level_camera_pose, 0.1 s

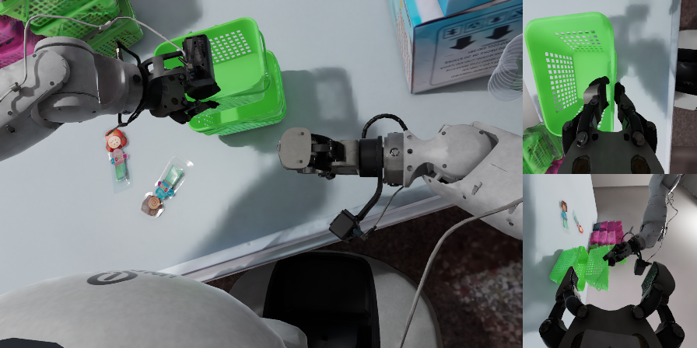R -158 630 163, -100 -1 6, 1 -100 0, 119. L -299 652 287, 48 86 17, 14 11 -98, 9. Camera 878, -29 93 21, 95 30 0
R460657291400499506501400500119 L425663322548586517514511402009

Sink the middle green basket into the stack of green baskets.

R460657291400499505501400500120 L425664321550585518513514402000
